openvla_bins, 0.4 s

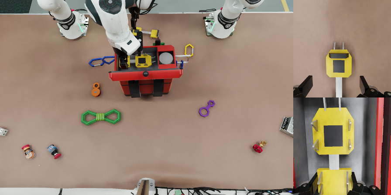R -103 -175 855, 3 32 95, 5 95 -32, 62. L -71 -498 1175, 2 34 94, 18 -93 33, 89. Camera 1039, -2 -33 -94

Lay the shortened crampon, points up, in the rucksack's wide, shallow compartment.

129 129 128 128 128 128 63 128 128 128 128 128 128 254
